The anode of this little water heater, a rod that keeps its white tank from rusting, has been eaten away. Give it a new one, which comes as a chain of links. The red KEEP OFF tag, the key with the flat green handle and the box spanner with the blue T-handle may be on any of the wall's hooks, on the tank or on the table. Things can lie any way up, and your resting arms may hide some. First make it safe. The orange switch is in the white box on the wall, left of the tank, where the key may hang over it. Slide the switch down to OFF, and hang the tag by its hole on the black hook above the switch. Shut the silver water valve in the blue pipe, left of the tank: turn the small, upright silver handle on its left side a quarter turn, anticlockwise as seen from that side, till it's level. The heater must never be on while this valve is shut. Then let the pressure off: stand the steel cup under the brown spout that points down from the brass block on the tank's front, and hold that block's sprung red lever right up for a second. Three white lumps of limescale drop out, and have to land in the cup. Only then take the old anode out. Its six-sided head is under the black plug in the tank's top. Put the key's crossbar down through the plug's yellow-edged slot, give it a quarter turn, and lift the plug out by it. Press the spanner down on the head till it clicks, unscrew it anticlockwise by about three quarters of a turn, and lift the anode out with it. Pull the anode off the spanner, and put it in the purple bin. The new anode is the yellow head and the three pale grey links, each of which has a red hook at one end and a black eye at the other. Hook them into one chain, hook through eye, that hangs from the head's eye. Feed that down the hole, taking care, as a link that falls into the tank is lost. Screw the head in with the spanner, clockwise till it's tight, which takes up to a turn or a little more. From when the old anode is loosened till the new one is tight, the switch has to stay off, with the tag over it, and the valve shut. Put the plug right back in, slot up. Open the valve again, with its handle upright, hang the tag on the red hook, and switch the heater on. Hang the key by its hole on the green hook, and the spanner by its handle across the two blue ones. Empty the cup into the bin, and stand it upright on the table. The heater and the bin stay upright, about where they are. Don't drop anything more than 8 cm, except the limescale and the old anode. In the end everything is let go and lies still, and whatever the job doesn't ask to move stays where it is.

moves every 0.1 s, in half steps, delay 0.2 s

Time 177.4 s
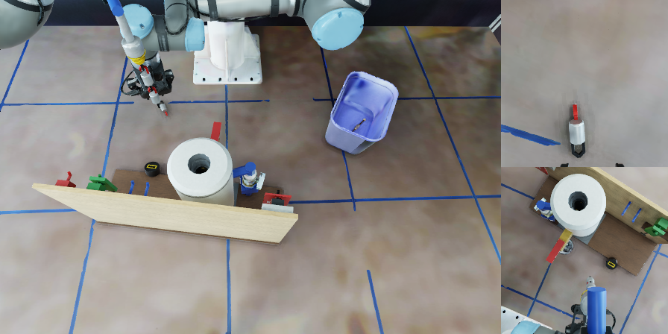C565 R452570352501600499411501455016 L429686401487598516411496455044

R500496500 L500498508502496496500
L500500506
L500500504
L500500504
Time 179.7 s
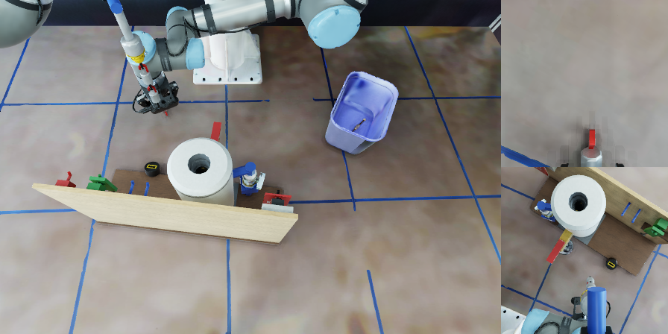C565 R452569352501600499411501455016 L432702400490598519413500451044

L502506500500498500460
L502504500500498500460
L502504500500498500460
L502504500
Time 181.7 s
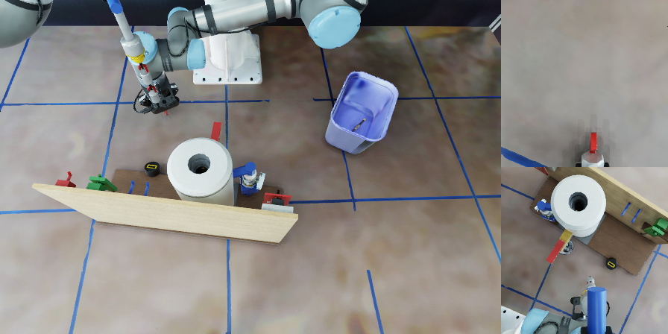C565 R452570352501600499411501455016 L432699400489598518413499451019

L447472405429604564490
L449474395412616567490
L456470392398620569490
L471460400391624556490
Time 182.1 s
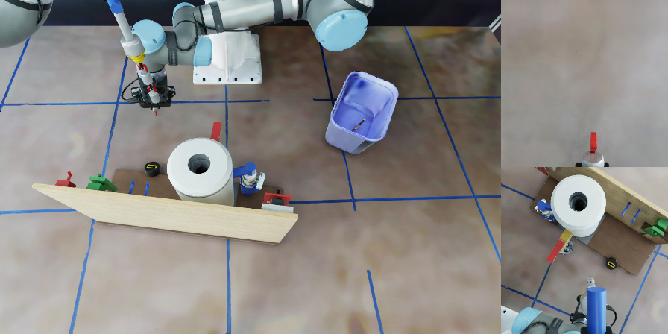C565 R452570352501600499411501455016 L426695391470595503405471488019

L487454411385626546490
L506452426380628528490
L517450437377628516490
L535444438377614510490
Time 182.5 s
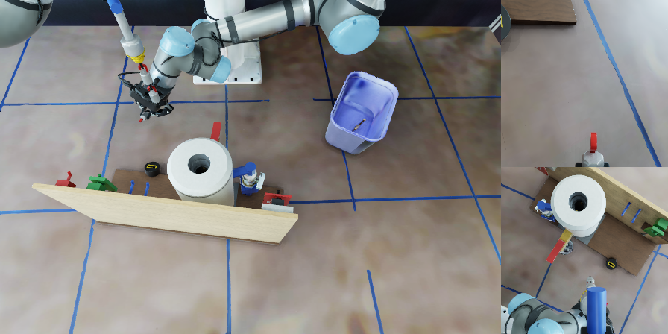C565 R452570352501600499411501455016 L423690380445582485425459552019

L549434437381600508490
L582412422403560523490
L613392408426526538490
L641374403449502553490
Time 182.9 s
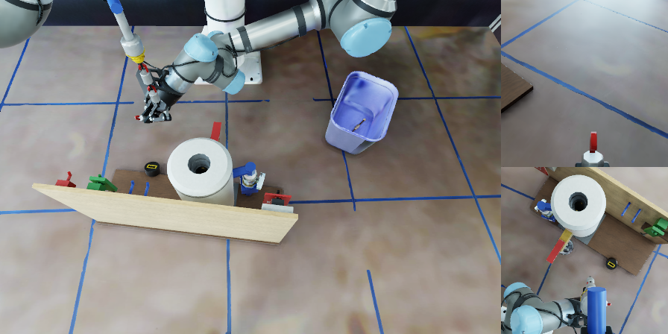C565 R452570352501600499411501455016 L428684373432569476461493592019

L661362402465488564490
L669356409474484567490
L671354417480482567490
L620372426485484555490
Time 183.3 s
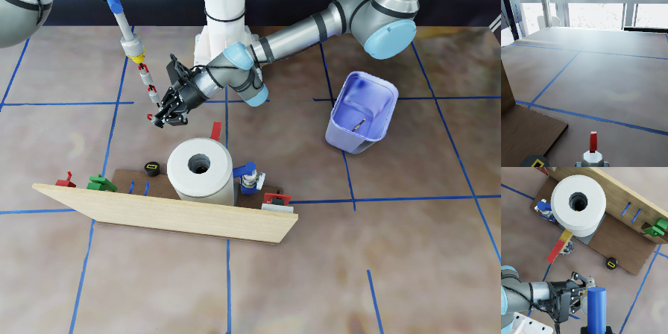C565 R452570352501600499411501455016 L444670361418546465462505593019

L570392432490488544490
L519422443493492528490
L484446453495496516490
L478468467498498508490
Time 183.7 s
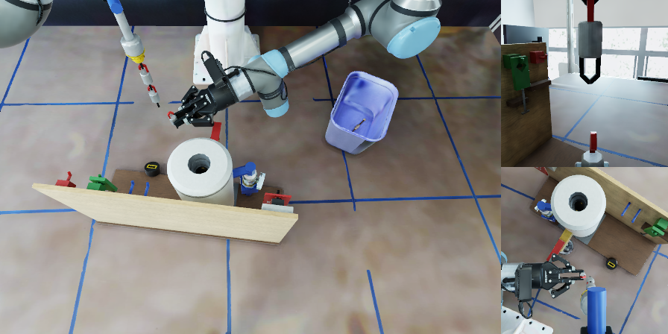C565 R452570352501600499411501455016 L458655353413525457456501590019

L479478477
L485488485
L490492491
L494494494
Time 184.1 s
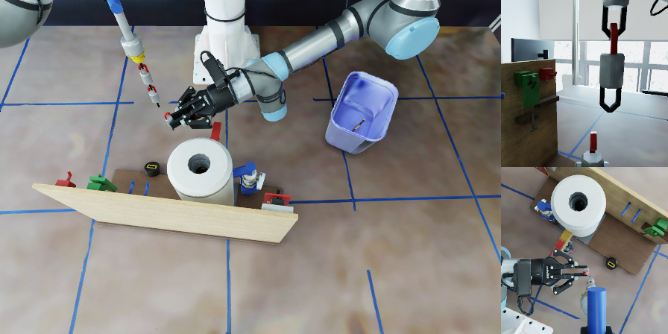C565 R452570352501600499411501455016 L456652349413521456455500589019

L496494496
L496496496
L496496496
L496496496
L496496496
L496496496
L496496498
L498496498
hold
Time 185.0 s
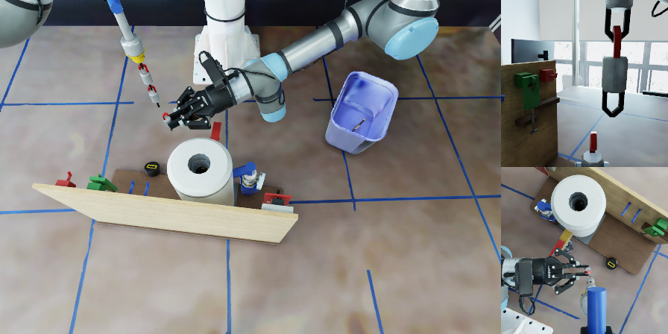C565 R452570352501600499411501455016 L455651349413521456455500589019

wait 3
L492500502
L484500505
L472500507498504498490
L461502510
L461504512498506498490
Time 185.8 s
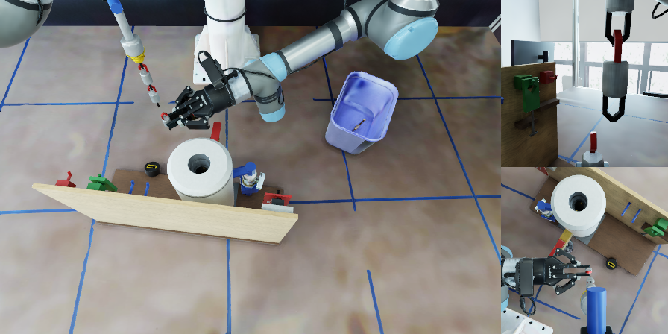C565 R452570352501600499411501455016 L454650348413521456455500589019

L465504512
L476504509
L484504507
L492486506
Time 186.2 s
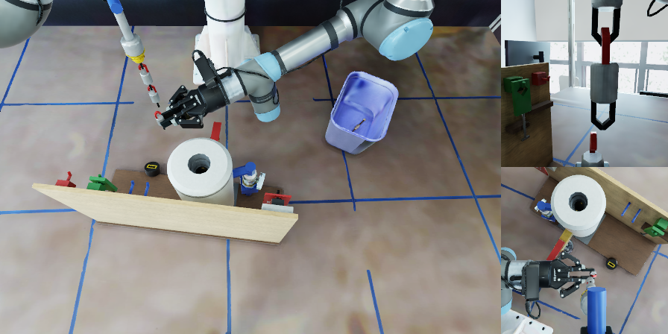C565 R452570352501600499411501455016 L450651349412521458457501590019

L494470504
L496454504
L500444502
L502456500
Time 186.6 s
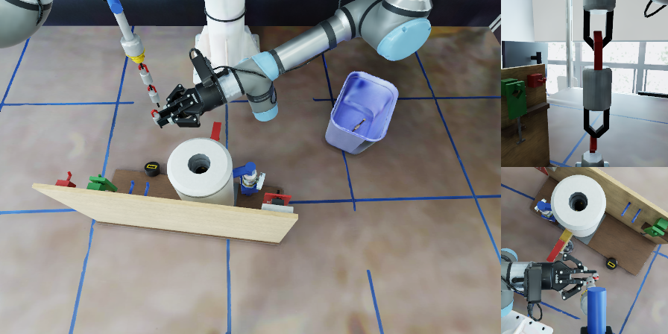C565 R452570352501600499411501455016 L449648350412521458458501591019

L502468500
L502482500
L502492500
L510498505
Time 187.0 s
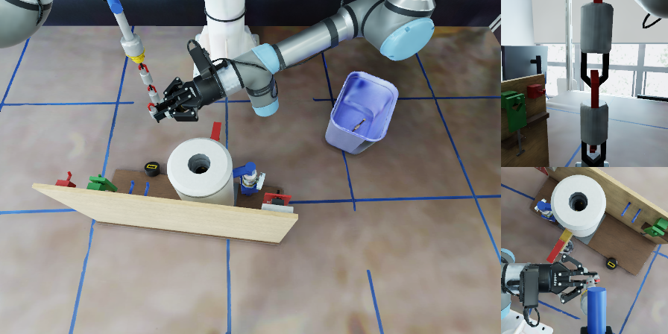C565 R452570352501600499411501455016 L449643350412521458458501591019

L516500507
L524502509
L527504511
L521504511
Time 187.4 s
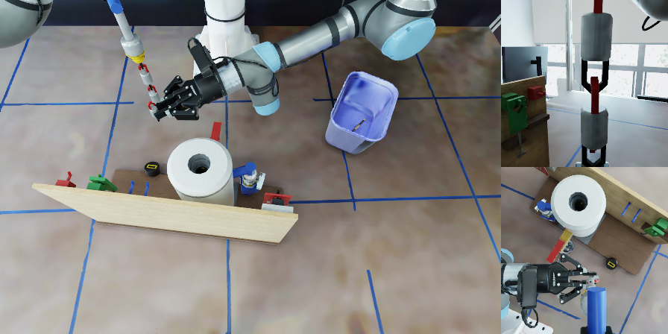C565 R452570352501600499411501455016 L450643350412521458458501591019

L516504509
L508508506
L504512504
L502512504
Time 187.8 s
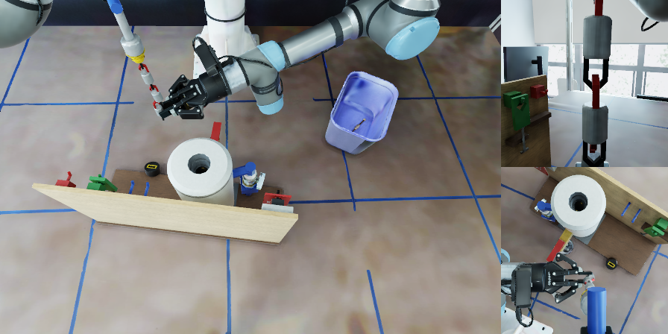C565 R452570352501600499411501455016 L452643351412521458458501591019

L502510502
L500508502
L500506502
L500506502
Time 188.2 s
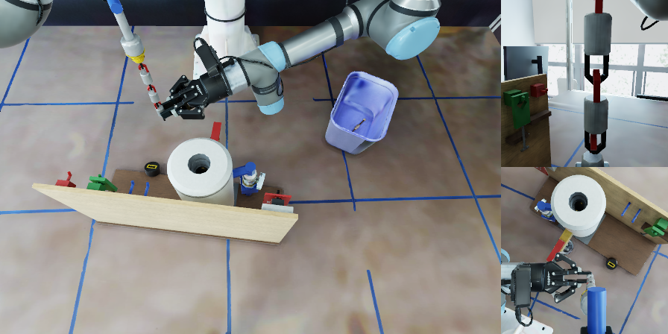C565 R452570352501600499411501455016 L452643351412521458458501591019

L500504502
L500504504
L500504504
L500504504
L500504502
L500504502
L500504502
L500504502
L500504502
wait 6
L500498500500500500526
L500498500500500500526
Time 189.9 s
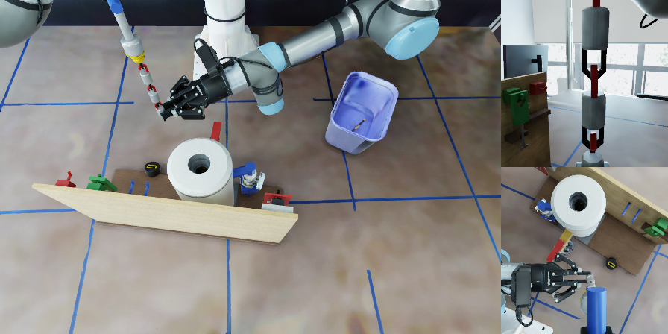C565 R452570352501600499411501455016 L452644351412521458458501591019

L500498500500500500526
L500498500500500500526
L518494507500500500523
L535490516500500500507
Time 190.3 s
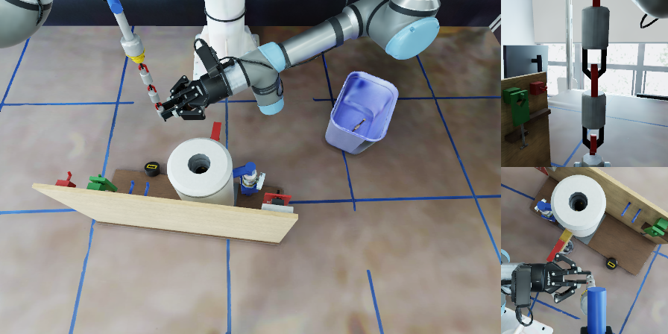C565 R452570352501600499411501455016 L452644351412521458458501591037

L563486521508496500500
L585486524516490501500
R500490500502502500490 L594496499548474505492
R500480500502504500490 L596506473576456508492
